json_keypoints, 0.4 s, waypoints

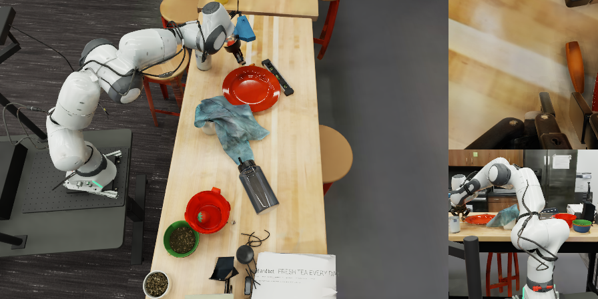R 685 423 34, 40 10 -91, 20 -98 -1, 20. Camera 527 -544 1040, 3 45 -89, 100 -8 0
{"arm": {"points": [636.6, 411.3, 142.9, 681.0, 442.5, 34.1, 689.2, 403.4, 33.5]}}

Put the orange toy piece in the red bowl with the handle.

{"arm": {"points": [690.5, 396.2, 165.5, 714.0, 431.0, 51.3, 732.2, 394.6, 51.2]}}
